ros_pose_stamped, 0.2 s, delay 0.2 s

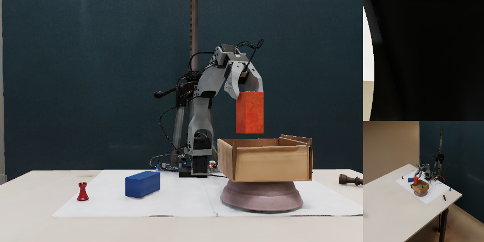R 180 57 158, 70 26 -67, -35 94 0, 28. Camera 635 -29 141, -100 -1 -5, -1 100 0
pose: {position: {x: 0.1796, y: 0.0570, z: 0.1583}, orientation: {x: -0.161, y: 0.899, z: 0.074, w: 0.400}}
gripper: {position: 0.0280}

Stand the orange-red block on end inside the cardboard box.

pose: {position: {x: 0.1825, y: 0.0527, z: 0.1056}, orientation: {x: -0.155, y: 0.903, z: 0.069, w: 0.395}}
gripper: {position: 0.0000}
